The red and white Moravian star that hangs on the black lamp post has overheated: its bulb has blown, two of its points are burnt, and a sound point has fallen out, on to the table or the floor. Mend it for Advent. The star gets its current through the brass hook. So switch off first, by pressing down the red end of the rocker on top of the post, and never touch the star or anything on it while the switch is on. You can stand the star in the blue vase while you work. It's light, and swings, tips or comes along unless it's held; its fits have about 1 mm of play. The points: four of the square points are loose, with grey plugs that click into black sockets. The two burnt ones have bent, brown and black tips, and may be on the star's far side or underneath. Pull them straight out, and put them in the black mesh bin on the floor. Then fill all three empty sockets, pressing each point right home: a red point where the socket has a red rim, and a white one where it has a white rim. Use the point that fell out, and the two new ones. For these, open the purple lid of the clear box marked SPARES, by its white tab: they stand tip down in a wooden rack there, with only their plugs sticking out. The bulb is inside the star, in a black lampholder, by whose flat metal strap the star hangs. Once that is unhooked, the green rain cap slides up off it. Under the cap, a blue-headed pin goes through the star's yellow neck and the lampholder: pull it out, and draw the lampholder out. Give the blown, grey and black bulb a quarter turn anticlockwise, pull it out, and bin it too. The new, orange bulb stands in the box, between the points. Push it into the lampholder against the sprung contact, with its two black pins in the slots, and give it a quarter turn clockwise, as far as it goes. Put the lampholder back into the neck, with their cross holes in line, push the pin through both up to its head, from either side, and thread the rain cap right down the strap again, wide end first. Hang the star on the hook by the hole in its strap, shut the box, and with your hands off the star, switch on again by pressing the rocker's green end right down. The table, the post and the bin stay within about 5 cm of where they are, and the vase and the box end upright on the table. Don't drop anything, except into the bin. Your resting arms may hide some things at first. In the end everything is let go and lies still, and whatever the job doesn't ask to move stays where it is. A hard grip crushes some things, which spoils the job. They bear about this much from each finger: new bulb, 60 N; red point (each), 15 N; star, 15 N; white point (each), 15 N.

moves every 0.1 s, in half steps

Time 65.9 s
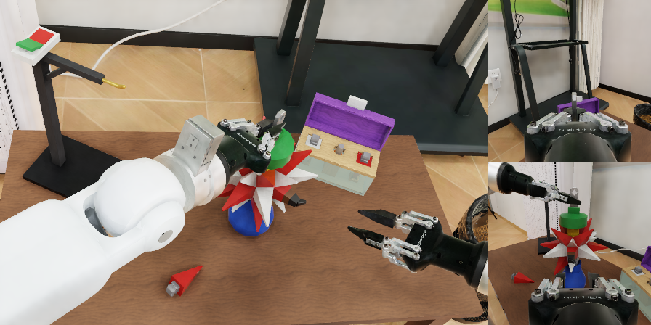C551 R572667358422536552556500583036e684608256 L538638389562526574576501435007e424621269

L502516496
L502518498
L500520498
L500516498
L500510498
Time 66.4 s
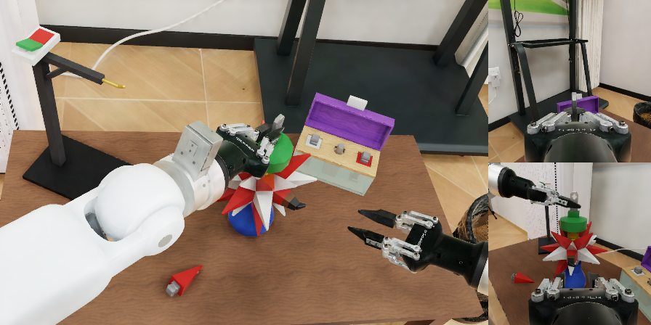C551 R572667358422536552556500583036e684608256 L538640389563525574576500435007e424622269

L502506498
L502506498
L500506498
L500506498
L500504498
L500504498
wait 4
L500502500498500498528
L500502500498500498528
L500502500500500500523
L500498502500500500507
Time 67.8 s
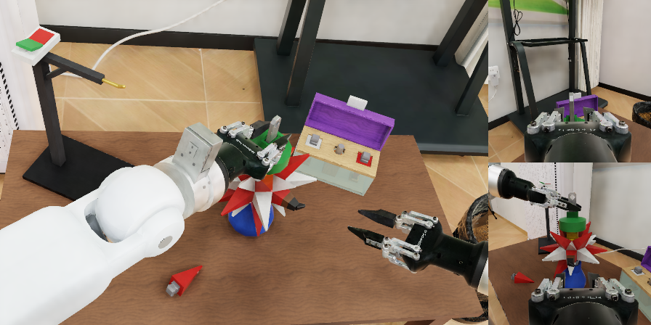C551 R572667358422536552556500583036e684608256 L538641388563526573576500435033e424622269

hold
hold
hold
hold
L496506498
L496512496502498500500
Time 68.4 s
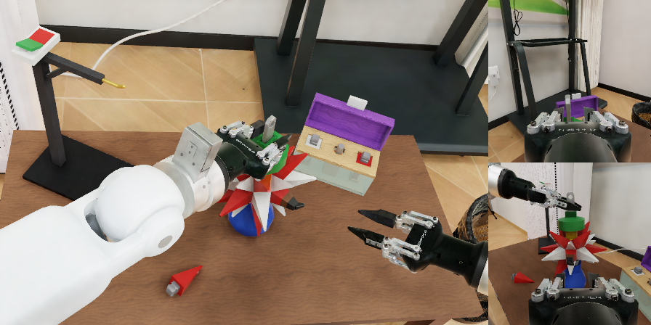C551 R572667358422536552556500583036e684608256 L538641388563525574576500435033e424622268

L495516495
L497520492
L495520493
L495520491500498500500
L497516494
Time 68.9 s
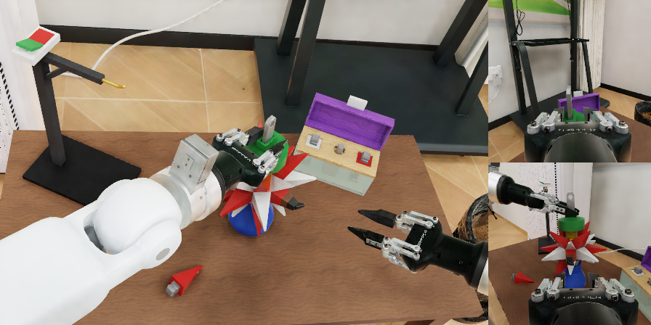C551 R572667358422536552556500583036e684608256 L537644387562524575577500436033e424622267

L500510496
L500504498
L500504498500500500467
L500504498500500500467
L500504498500500500477
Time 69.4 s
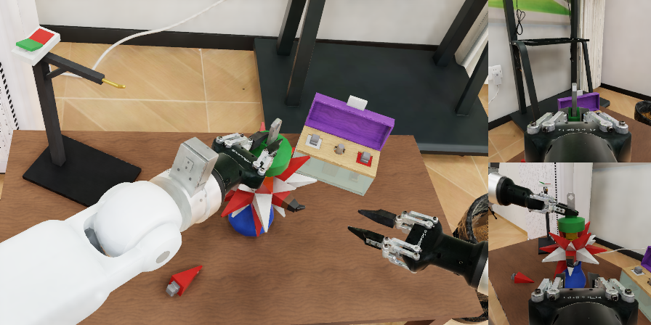C551 R572667358422536552556500583036e684608256 L537644387562524575577500436018e424623266

L500504498500500500483
L500504498500500500483
L500504498500500500483
L500504498
L500504498
L500504498
L500504500
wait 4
L500480498
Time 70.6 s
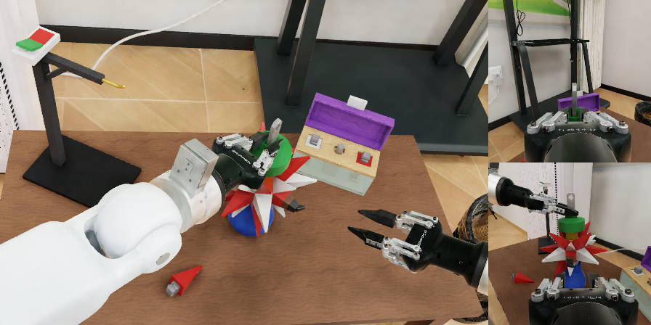C551 R572667358422536552556500583036e684608256 L537644387562524575577500436018e424623266

L500458498
L500438502
L499422508
L499418506
L499416506
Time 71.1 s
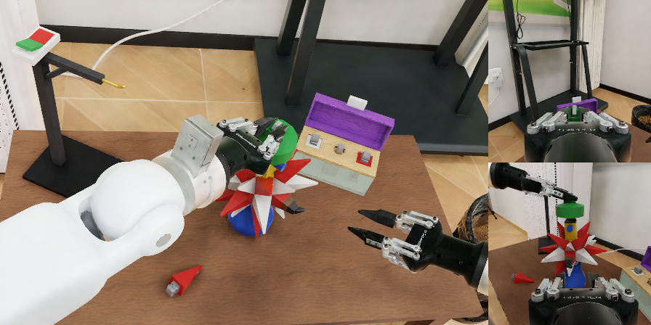C551 R572667358422536552556500583036e684608256 L537634386562526574577499436018e422619267

L500398502
L498380498
L494384461506502499490
L492402427506502499490
L490436416
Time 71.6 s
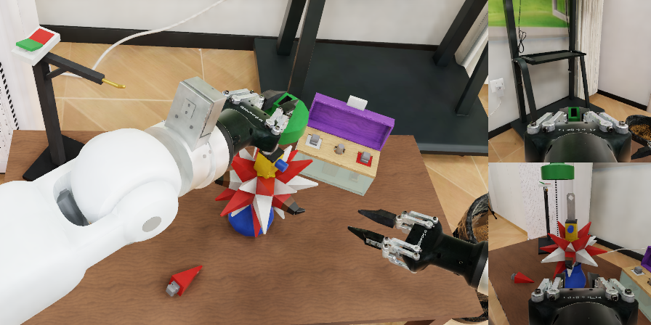C551 R572667358422536552556500583036e684608256 L535614379562526574577499436018e418612266

L489454424
L484464434
L472494448504502500490
L462524459
L456544467500502502490
